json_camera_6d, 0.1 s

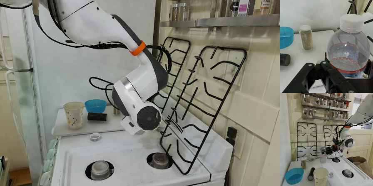R -4 67 861, -9 -1 100, 100 3 9, 55. Camera 460, 5 -95 -32
{"arm": {"position": [-0.004, 0.067, 0.861], "rotation": [0.031, -0.999, -0.008, 0.996, 0.030, 0.088], "gripper": 0.055}}

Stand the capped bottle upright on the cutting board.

{"arm": {"position": [-0.003, 0.040, 0.852], "rotation": [0.028, -1.000, -0.010, 0.996, 0.027, 0.081], "gripper": 0.016}}
